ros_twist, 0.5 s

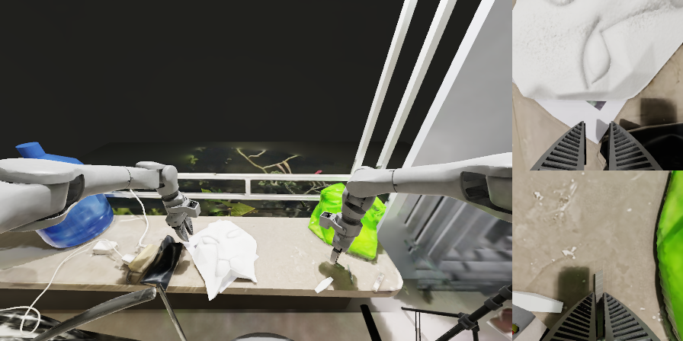R 488 -301 41, 0 0 -100, 71 -71 0, 8. L 581 333 72, 3 -7 -100, -98 18 -4, 30. Base. Camera 39 25 732, 86 0 -50, 0 -100 0

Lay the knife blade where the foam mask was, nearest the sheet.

right_twist: {linear: {x: 0.006, y: -0.002, z: 0.006}, angular: {x: -0.01, y: -0.01, z: -0.01}}
right_gripper: {position: 0.004}
left_twist: {linear: {x: 0.000, y: 0.000, z: 0.000}, angular: {x: 0.00, y: 0.00, z: 0.00}}
left_gripper: {position: 0.030}
cmd_vel: {linear: {x: 0.000, y: 0.000}, angular: {z: 0.000}}
